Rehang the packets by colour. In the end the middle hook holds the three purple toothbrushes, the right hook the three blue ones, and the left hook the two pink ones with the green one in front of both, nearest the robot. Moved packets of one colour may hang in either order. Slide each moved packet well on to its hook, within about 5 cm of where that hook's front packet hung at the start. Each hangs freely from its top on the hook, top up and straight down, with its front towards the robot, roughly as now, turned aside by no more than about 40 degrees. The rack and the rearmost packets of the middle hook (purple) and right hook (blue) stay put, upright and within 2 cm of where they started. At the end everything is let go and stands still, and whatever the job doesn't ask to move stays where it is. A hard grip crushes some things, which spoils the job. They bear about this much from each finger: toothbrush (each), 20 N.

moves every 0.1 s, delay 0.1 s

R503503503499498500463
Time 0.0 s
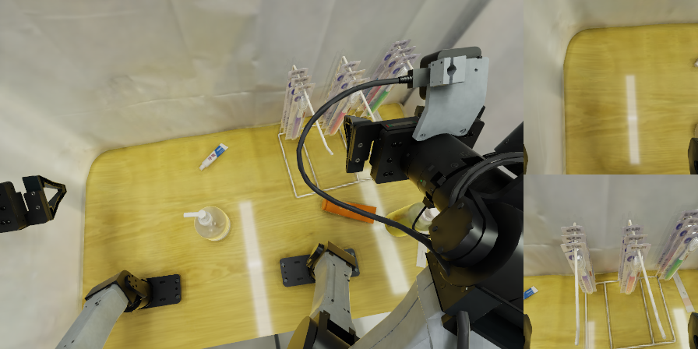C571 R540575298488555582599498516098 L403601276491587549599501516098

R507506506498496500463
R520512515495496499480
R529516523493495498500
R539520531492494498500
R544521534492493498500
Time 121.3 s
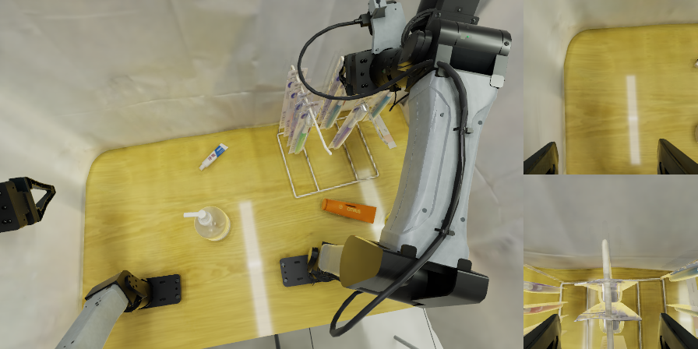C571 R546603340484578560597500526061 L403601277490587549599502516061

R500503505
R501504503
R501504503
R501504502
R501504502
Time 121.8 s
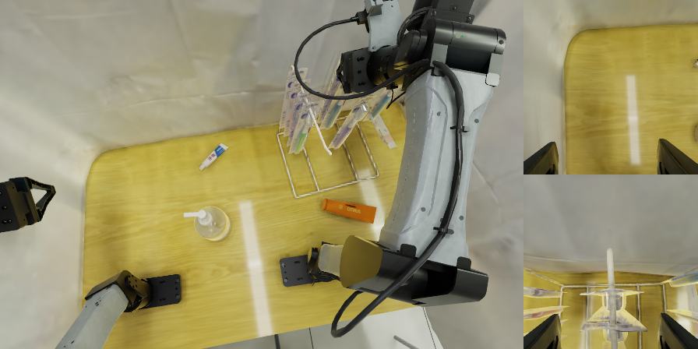C571 R545602341484578561597500526061 L403601277490587549599502516061

R501504502
R501504502
R500502501
hold
hold
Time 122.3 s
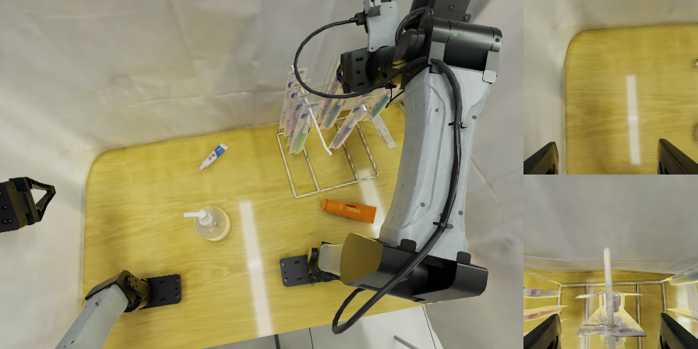C571 R545604341484579560597500526061 L403601277490587549599502516061

hold
hold
R500499500501499500476
R500499500501499500476
R500499500501500500487
hold
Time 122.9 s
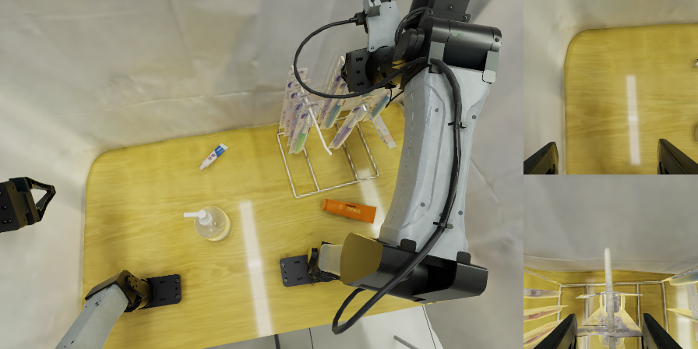C571 R545604341485579560597500526041 L403601277490587549599502516061

hold
hold
R500496500501499500507
R500492501502499500500
R499493500
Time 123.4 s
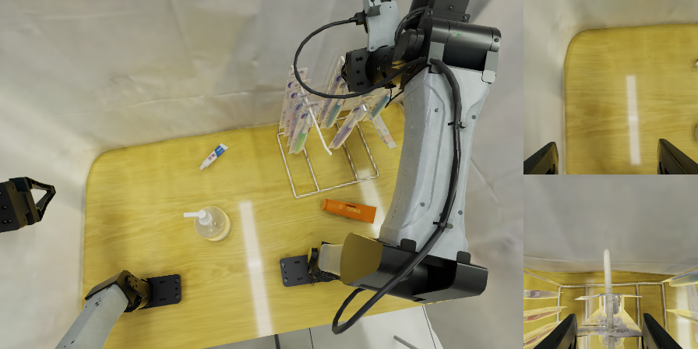C571 R545603342485578560597499526041 L403601277490587549599502516061

R498493501
R499493501
R499493500
R499493501
R498493501
R499493501
R499495500
R499498499
hold
R499502499
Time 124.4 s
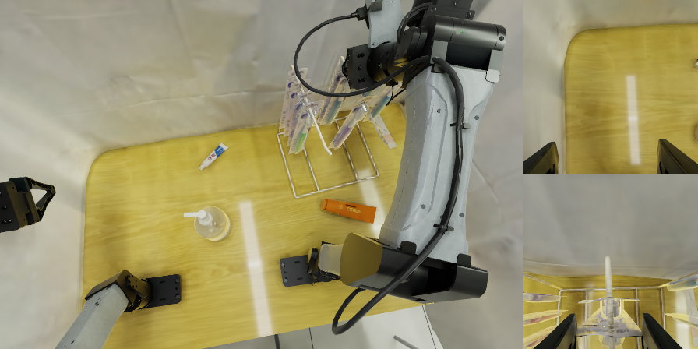C571 R545601342484577562596499526041 L403601277490587549599502516061

R500502499
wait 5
R506501500500502500500
R512502499500504500500
R517501499500505500500
R519501498500506500500
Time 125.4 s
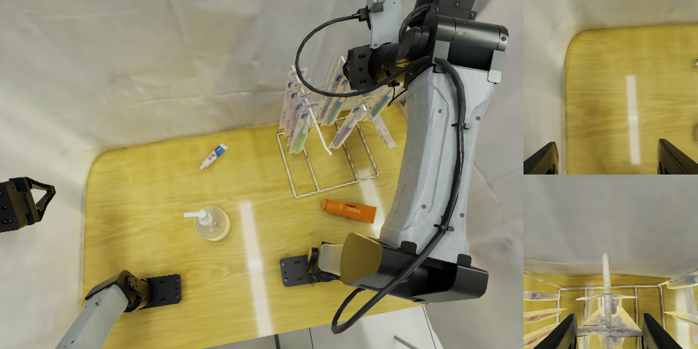C571 R546601342485577562597499525041 L403601277490587549599502516061

R518503495498505500500
R517506492497504501500
R518500494496497502500
R519494497496490504500
R522492496498491503500
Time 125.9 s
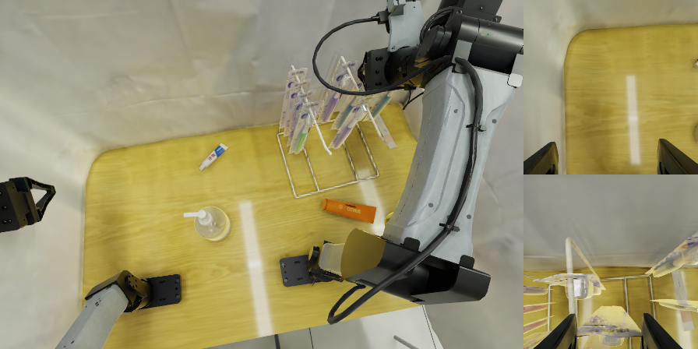C571 R554601340487578561598500521041 L403601277490587549599502516061

R520496489499494502500
R512501465498495502500
R507499450499495501500
R506501435500496501500
R504502427501496501500
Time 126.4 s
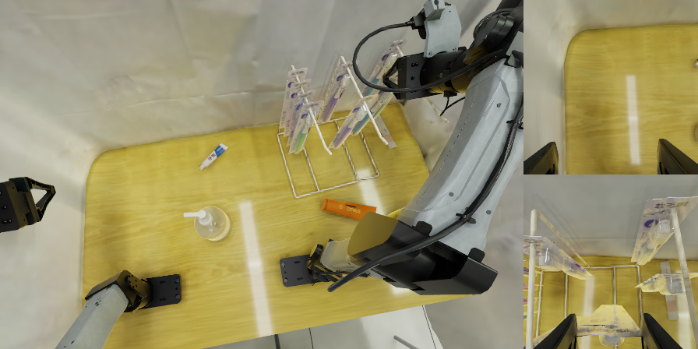C571 R564600332483579559597502525041 L403601277490587549599502516061

R503506428502496501500
R503511433501497502500
R513511448501499502500
R525508461501501501500
R539505485502502501500
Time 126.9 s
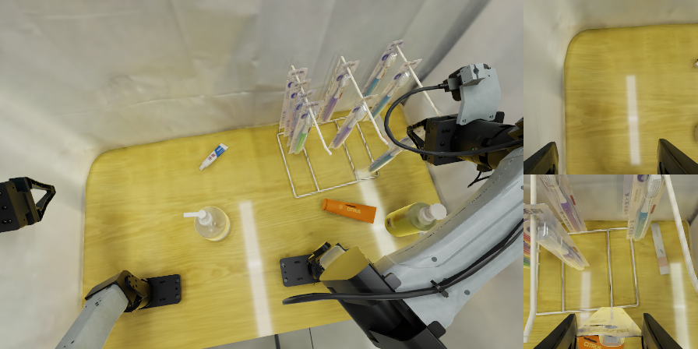C571 R572601306488578562598500519041 L403601277490587549599502516061

R549503503502502501500
R559501514501506501500
R565500515500511501500
R556498520500513501500
R546497525500514501500
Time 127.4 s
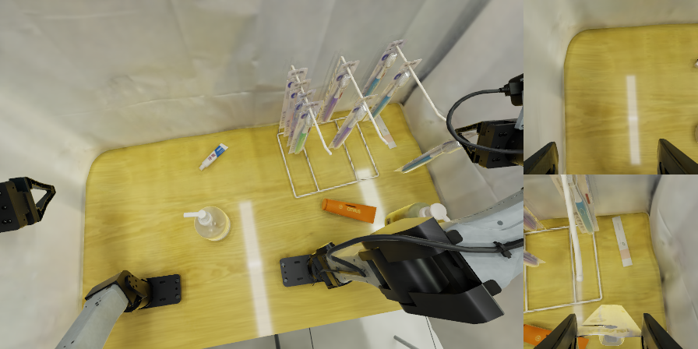C571 R596602307493577563599500511041 L403601277490587549599502516061

R521496537499509501500
R503495547499505501500
R483496550499501502500
R476499545499500502500
R474503534498499502500
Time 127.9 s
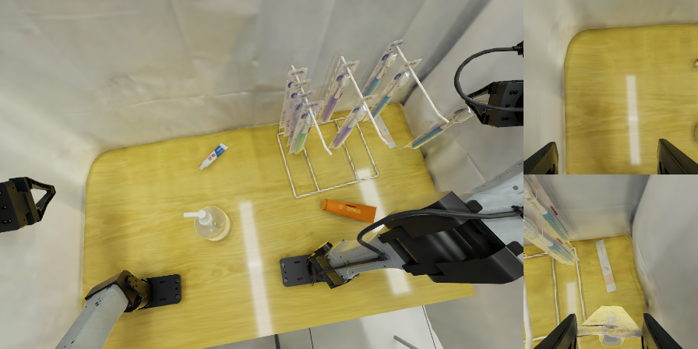C571 R599599324495576565600499509041 L403601277490587549599502516061

R476505527497497501500
R482506520497498501500
R487506515497499501500
R496505509
R501504505
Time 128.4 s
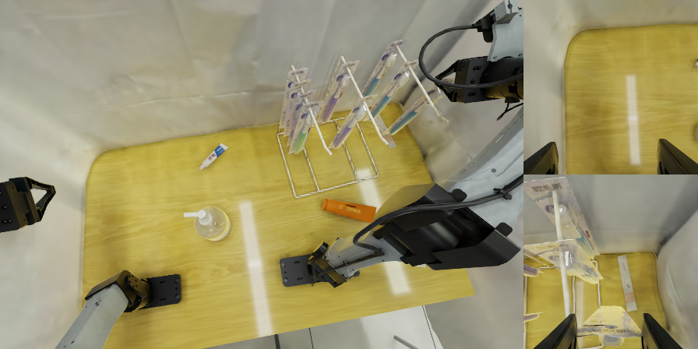C571 R588600334489577563599500517041 L403601277490587549599502516061

R504503502499503500500
R504503501499503500500
R504503501
R504504501
R503504501
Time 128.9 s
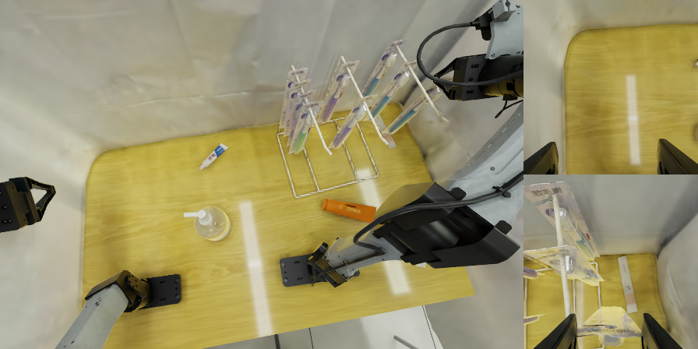C571 R588600334489577563599500516041 L403601277490587549599502516061

R502504500
R501504500
R500504500
R499502500
hold
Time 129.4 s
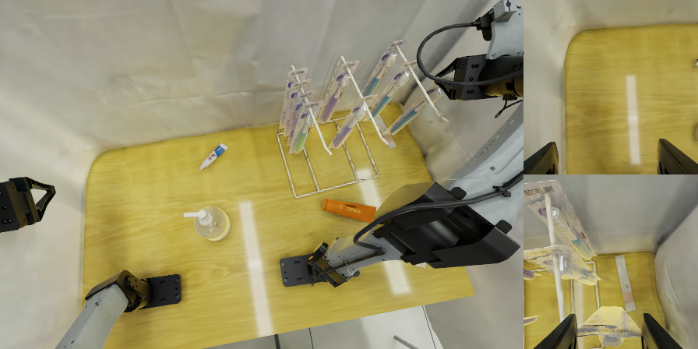C571 R589600335491578562599500514041 L403601277490587549599502516061

hold
R490502505499496500500
R482502510499494500500
R475502513499492500500
R474501512499491500500
R479500509500493500500
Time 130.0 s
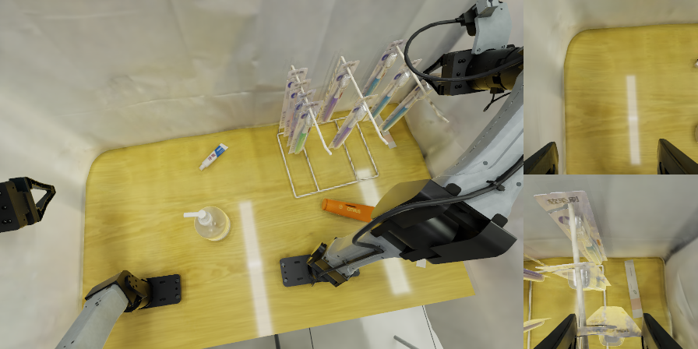C571 R583601338487578561598500521041 L403601277490587549599502516061

R483500507500494500500
R489501505499497500500
R493503504
R498503502
R500502501
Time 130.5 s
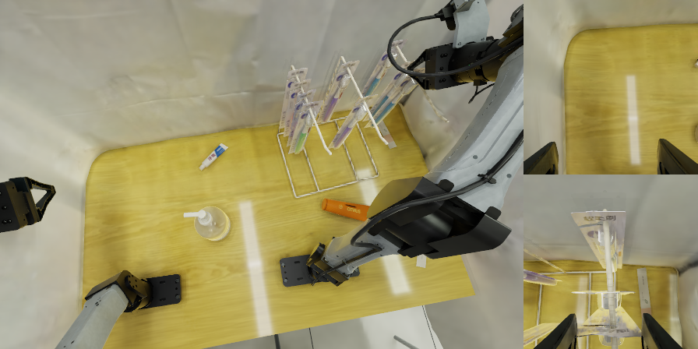C571 R577602341483578560596501527041 L403601277490587549599502516061

hold
hold
hold
R501501500499500500520
R501501500499500500520
R500500500500500499513
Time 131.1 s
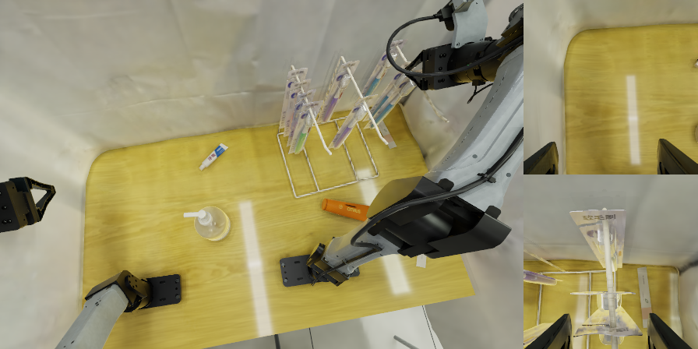C571 R577602341483579559596501526053 L403601277490587549599502516061

hold
R499497499
R499497499
R496491495498500501514
R493486491496501503514
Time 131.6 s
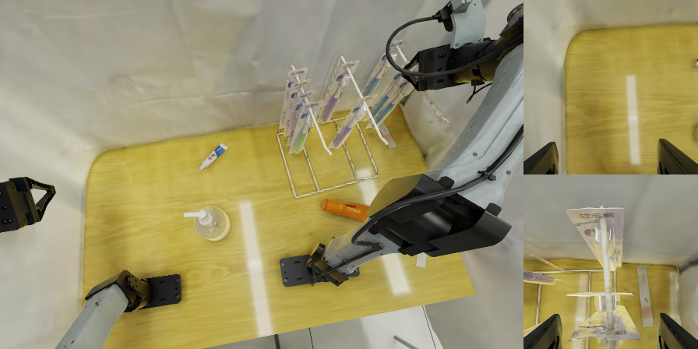C571 R577603342483579559596501526063 L403601277490587549599502516061

R485474493500502501507
R478471494502503500500
R460482495502504500500
R447486495504505499500
R433489489504506499500
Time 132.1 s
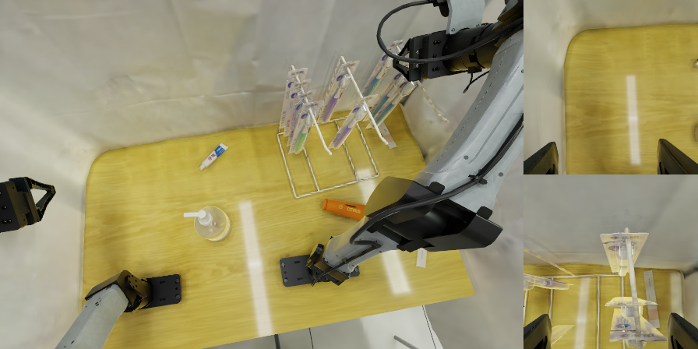C571 R569597342483579558597501526073 L403601277490587549599502516061

R430489489504507499500
R432489494505508500500
R434491498506509500500
R442498493507509501500
R449502486508508502500
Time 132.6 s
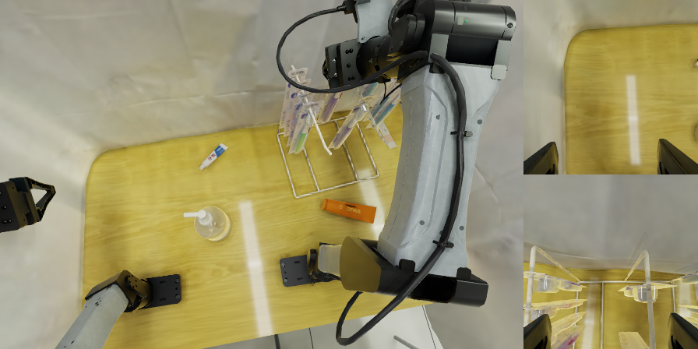C571 R534595337482579559596500529073 L403601277490587549599502516061

R461503493506506501500
R468500507505504500500
R481505524502503500487
R490516530499502500487
R498514530499503500493
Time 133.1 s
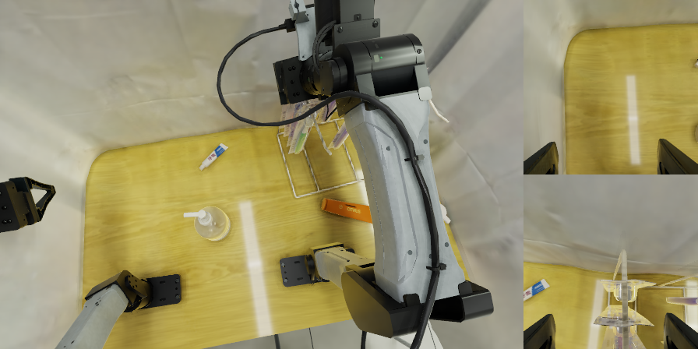C571 R516600335481578559595500530065 L403601277490587549599502516061

R501508524501504499500
R502500516503504500500
R503494511504503500500
R503493508504502500500
R503495506503502500500
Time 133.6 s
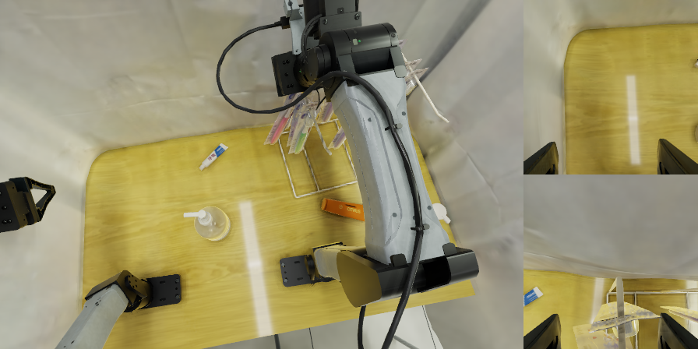C571 R515605341483580558596500528061 L403601277490587549599502516061

R502495505
R502495505
R502495505
R502496504
R501496503
